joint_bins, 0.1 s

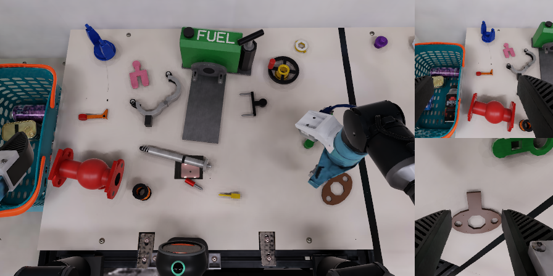R joints 7 85 -52 -7 67 -32, 229 -283 75, -6 -13 -99, 70 -72 5, 53. L joints 1 43 -68 0 69 2, 210 295 334, 77 1 -64, 1 -100 0, 94. Camera 106 -15 709, 28 1 -96, 0 -100 -1

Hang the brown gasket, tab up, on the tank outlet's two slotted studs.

128 129 129 128 127 127 143 128 128 128 128 128 128 255
